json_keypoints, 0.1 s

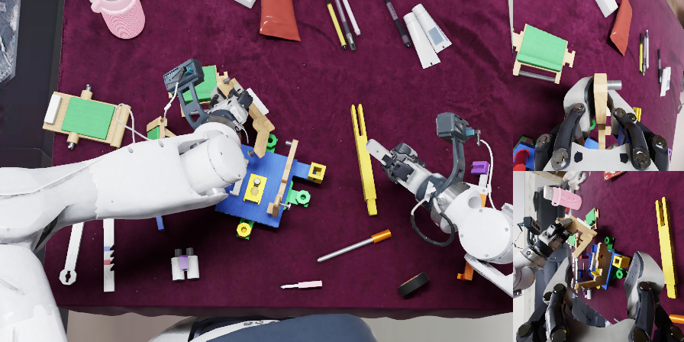R 436 -183 199, 67 60 -44, 2 -61 -79, 69. L 560 70 143, 77 -13 -62, 31 -78 54, 11. Camera 118 21 1326, 24 0 -97, 2 -100 0
{"right": {"points": [355.4, -255.0, 251.9, 435.1, -156.5, 234.6, 437.0, -210.3, 164.1]}, "left": {"points": [467.2, 85.3, 218.0, 564.4, 57.8, 151.4, 555.0, 82.0, 134.8]}}

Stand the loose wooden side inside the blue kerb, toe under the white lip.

{"right": {"points": [353.9, -254.4, 250.3, 433.8, -155.7, 233.5, 435.2, -210.0, 161.9]}, "left": {"points": [466.9, 77.9, 242.8, 544.7, 60.3, 152.5, 539.0, 78.4, 146.3]}}
